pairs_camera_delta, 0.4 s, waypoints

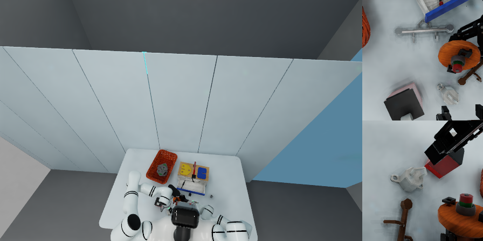R -13 647 1153, -56 21 80, -9 -98 20, 30. L -97 664 1060, -2 68 73, 78 47 -42, 49. Camera 1340, 2 -68 -73

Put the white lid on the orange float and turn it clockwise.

R: position x=+0 y=+0 z=+0 rotation rx=+0.0 ry=-0.1 rz=+0.0 grip=-29 | L: position x=+2 y=+59 z=+60 rotation rx=-0.4 ry=-0.9 rz=-1.1 grip=+1
